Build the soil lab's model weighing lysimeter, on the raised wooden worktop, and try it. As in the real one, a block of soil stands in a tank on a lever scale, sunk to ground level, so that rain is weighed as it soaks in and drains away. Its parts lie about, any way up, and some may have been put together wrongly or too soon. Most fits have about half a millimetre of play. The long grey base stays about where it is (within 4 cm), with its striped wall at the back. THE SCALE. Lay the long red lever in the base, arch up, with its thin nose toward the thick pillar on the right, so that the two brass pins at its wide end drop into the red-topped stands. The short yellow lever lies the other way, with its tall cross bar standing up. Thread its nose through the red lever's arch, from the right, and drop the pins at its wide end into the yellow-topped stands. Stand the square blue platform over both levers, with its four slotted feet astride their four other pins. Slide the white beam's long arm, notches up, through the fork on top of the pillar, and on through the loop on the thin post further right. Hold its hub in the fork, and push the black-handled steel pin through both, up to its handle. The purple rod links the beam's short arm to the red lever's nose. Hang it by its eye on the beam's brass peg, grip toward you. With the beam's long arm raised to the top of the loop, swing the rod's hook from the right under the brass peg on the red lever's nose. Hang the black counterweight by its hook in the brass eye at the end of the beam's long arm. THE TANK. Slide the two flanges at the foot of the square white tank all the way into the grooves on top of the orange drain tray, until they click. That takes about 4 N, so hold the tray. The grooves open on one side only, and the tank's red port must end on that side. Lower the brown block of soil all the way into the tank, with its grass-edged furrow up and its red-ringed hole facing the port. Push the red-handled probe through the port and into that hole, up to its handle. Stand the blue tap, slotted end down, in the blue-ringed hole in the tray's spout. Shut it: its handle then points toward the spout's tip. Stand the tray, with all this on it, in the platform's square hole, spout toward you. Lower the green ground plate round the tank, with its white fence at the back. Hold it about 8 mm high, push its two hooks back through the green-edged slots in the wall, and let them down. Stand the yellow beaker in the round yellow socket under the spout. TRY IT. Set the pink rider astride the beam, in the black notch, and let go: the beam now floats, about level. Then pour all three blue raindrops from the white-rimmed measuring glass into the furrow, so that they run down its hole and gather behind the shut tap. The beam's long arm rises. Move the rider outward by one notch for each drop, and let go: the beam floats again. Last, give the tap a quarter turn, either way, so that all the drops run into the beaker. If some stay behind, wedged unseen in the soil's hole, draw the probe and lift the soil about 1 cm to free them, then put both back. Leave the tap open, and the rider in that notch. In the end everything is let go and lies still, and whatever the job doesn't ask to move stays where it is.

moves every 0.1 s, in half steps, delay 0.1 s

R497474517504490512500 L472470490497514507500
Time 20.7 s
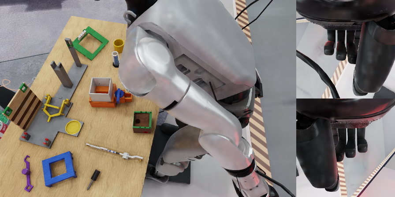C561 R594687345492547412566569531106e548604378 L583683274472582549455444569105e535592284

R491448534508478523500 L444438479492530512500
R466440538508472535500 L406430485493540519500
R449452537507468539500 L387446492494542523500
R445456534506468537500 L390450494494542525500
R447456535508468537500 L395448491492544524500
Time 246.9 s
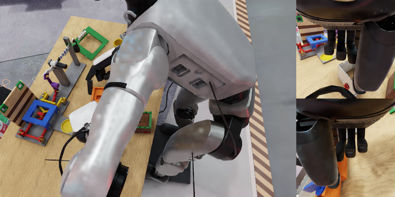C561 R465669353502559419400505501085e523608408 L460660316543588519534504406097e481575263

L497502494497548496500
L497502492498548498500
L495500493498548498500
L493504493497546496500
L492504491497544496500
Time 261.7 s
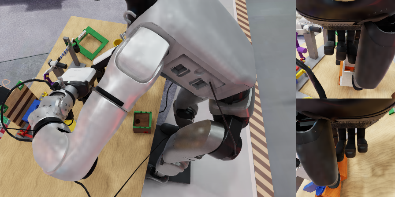C561 R464669353501559419400504501085e523608408 L455655342549587494485501401064e468589273

L504500522
L500500500500500500490
L500500500
hold
hold
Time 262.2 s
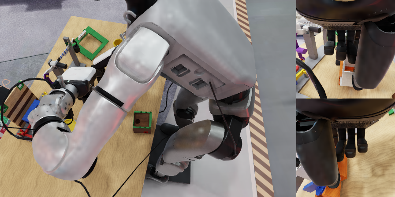C561 R464669353501559419400504501085e523608408 L454655342549587494485501401064e468589273

hold
L503500504
L505500503
L505500505504500499490
L507500507
L506500509
L506500511
L506500513
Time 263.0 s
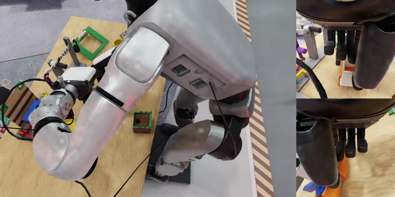C561 R464669353501559419400504501085e523608408 L454655343550587495486502401064e468589273

L507500515
L507498515
L507498515
L507498515
L507498517
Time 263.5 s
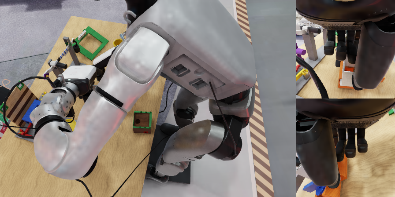C561 R464669353501559419400504502085e523608408 L455655344549587494486502401064e468590274

L508500521
L508500523
L500500500500500500490
L500500500
hold
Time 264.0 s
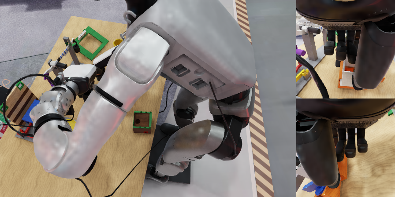C561 R464669353501559419400504502085e523608408 L454655344549587494486501401064e467590274

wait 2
L503498506
L505496507
L504496512
L505494515
L505496517
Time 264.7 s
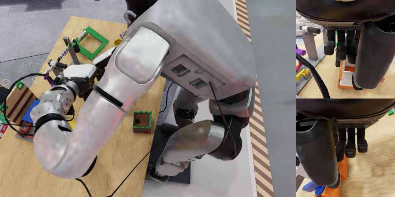C561 R464669353501559419400504502085e523608408 L454655344549587493486500401064e467590274

L505496519
L506496521
L506496523
L504494526
L505496530
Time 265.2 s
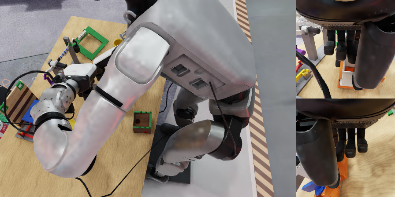C561 R464670354501559420400504502085e523608408 L454655345549587491486498401064e467590274

L500500500500500500490
L500500500
L501498496
hold
hold
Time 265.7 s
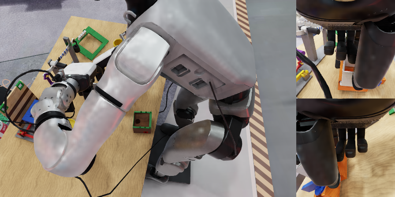C561 R464669353502559419400504501085e523608408 L455655345550586492487499401064e467590274

L502500500504502501490
L506502499510502500490
L506502499514502500490
L506500501516502501490
L506500501512502500490
L505498503508502501490
L507498505
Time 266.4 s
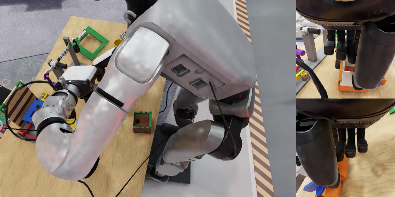C561 R464669353502559419400504501085e523608408 L455655345549587499487506401064e468590273

L507498505
L505498505
L505498505
L507498505
L507498505
R498500500 L507496507
L507494507
R498500498 L508494509
R498498498 L508494511
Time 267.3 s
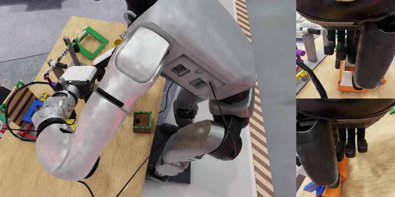C561 R464669353502559419400504501085e523608408 L455655345549587499487506401064e468590273

R497498496 L508494513
R497498496 L509492515
R497498496 L509492515
R499498494 L509492515
R499498494 L509492517
